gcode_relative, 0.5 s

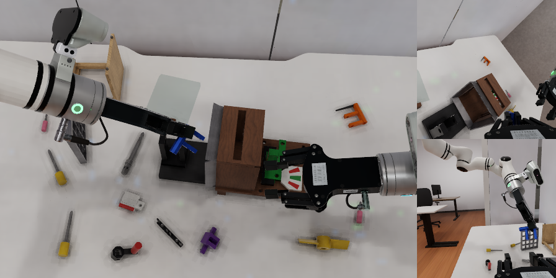R 325 -31 210, 1 97 -23, 100 -1 0, 37. L 395 97 214, 9 -77 -63, -55 -56 62, 11. Camera 94 51 776, 46 2 -89, 4 -100 0

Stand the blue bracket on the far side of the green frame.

T1 G91 G1 X-45.7 Y-9.3 Z-9.1 A-1.3 B2.6 C9.0 S24.8
T2 G91 G1 X-33.6 Y-27.6 Z1.5 A-4.6 B-12.8 C-6.9 S0.0
